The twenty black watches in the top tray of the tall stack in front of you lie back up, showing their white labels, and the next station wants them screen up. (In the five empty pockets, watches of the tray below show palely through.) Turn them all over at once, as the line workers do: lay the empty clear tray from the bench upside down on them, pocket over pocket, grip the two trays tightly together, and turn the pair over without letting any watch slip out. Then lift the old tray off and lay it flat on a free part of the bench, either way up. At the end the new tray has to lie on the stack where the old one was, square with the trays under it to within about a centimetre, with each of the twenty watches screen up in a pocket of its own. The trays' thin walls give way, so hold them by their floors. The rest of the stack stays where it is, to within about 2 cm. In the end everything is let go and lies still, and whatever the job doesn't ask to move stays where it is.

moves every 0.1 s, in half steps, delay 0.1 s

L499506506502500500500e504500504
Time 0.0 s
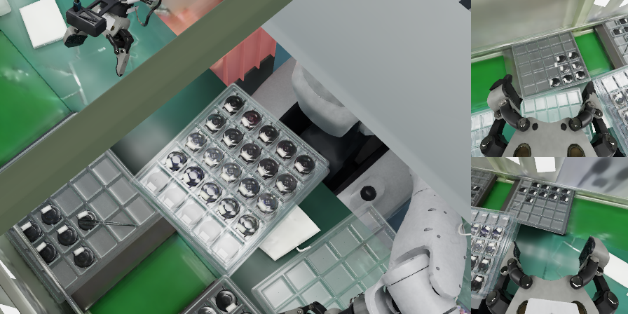C570 R427740384457555428415501552121e522731461 L523740245428559464455500590121e600734333

L500520524510502505500e513500515
L501538548519504510500e525500533
L507558571527506513500e535498550
L515570590534504517500e546494565
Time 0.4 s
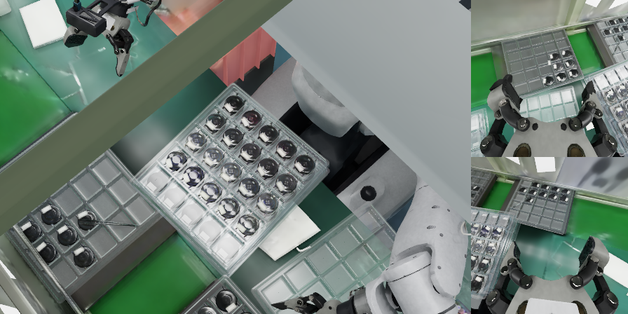C570 R427740384457555428415501552121e522731461 L522744252424558471458490590121e603734337

L528574605544500520500e555486578
L541574613550496523500e562476584
L553566614554490525500e565466591
L567558613556482526500e569452597
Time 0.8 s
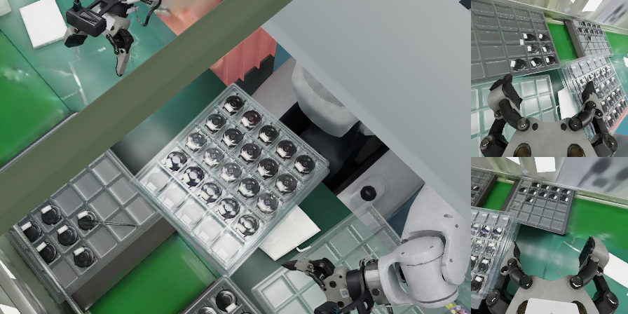C570 R427740384457555428415501552121e522731461 L527757274414549488463455581121e614730352

L580548604558474524500e567440599
L595540594558468522500e563428597
L607530579556460520500e557418590
L618524564555454515500e552408585
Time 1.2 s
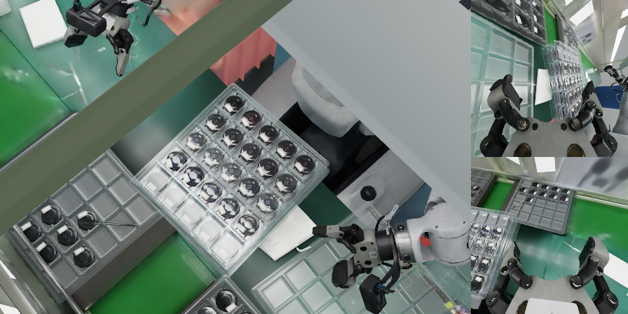C570 R427740384457555428415501552121e522731461 L543764293407535488464420548121e627718371

L627520553549452511500e543404577
L632518543543450508500e534402566
L633514535538450504500e527404557
L628510531532454499500e518410546
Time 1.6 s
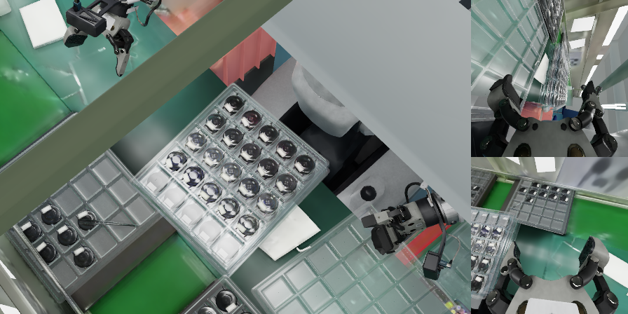C570 R427740384457555428415501552121e522731461 L571766303413534464464407501121e635697387

L618506526526458499500e512420537
L601504520520466498500e507434527
L577502518515474495500e502450518
L547500511508484497500e501470512
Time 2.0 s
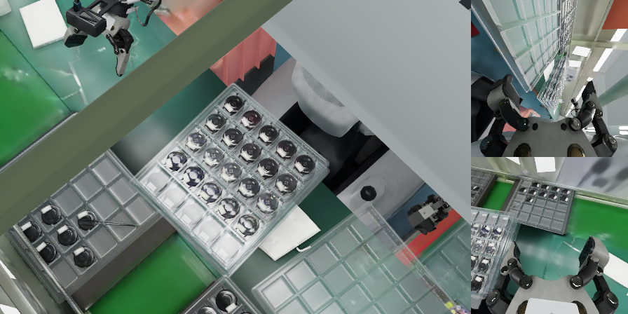C570 R427740384457555428415501552121e522731461 L589766307423540450465408480121e637685393

L518500506504494498500e500488504
hold
hold
hold
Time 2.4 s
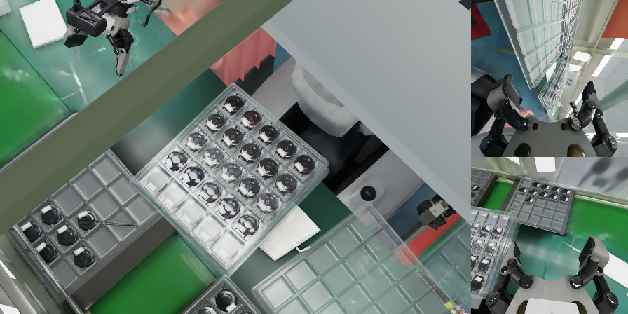C570 R427740384457555428415501552121e522731461 L593767308426542447466409476121e638682394

hold
L507514489500500500475
L514530479500500500475
L513550473498498502460
L507562473498498504463
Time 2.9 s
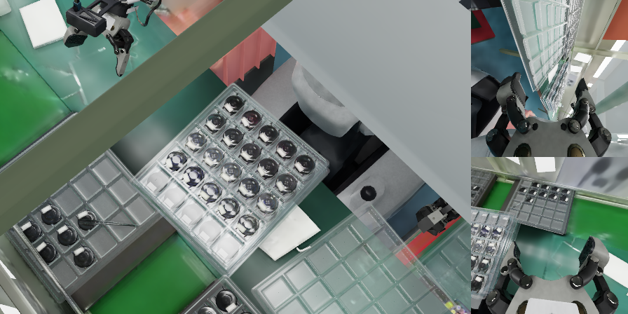C570 R427740384457555428415501552121e522731461 L595771305426542447466409476092e639686391

L502556476498500504475
L494556481495500508483
L487564487493500511489
L487552493495500510494
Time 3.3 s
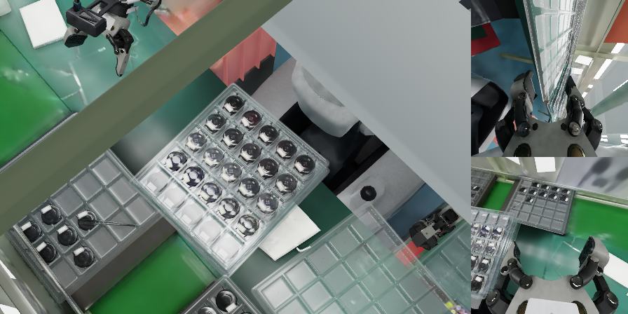C570 R427740384457555428415501552121e522731461 L596783301425537445469407478056e638697385

L487536491493500511494
L487528491488500515495
L483520488490500515492
L481508486490500515494
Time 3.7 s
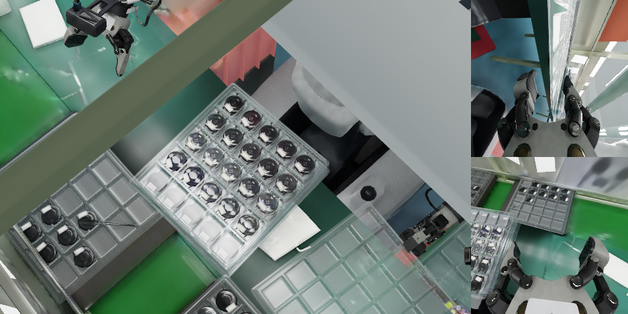C570 R427740384457555428415501552121e522731461 L593789299422527443478404485048e635707378

L483500488491502513494e475534486
L487502491495502510500e473528493
L497500490498498504460
L500500496498498500460
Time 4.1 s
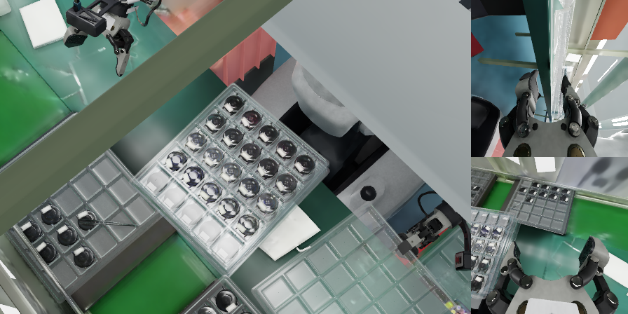C570 R427740384457555428415501552121e522731461 L590790298420518443486402490034e632713375

L500500500500498500473
L502504500502500500491
L502504500500500500491
L502504500500500500491
